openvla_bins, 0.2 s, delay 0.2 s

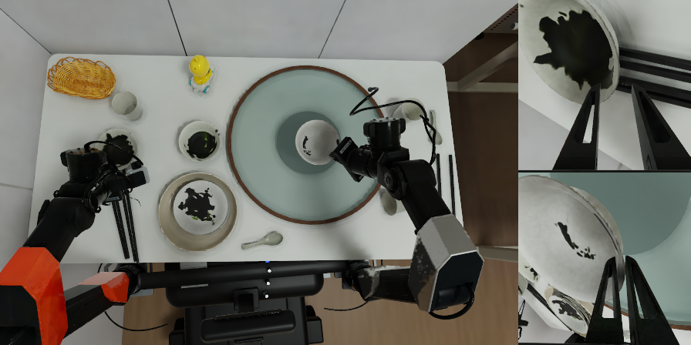R 188 -39 774, -44 -18 88, 62 65 44, 6. L -375 -1 781, -14 -31 94, 13 93 33, 25. Camera 853, 5 -17 -98

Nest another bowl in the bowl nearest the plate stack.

105 124 125 130 126 129 0 128 128 128 128 128 128 74
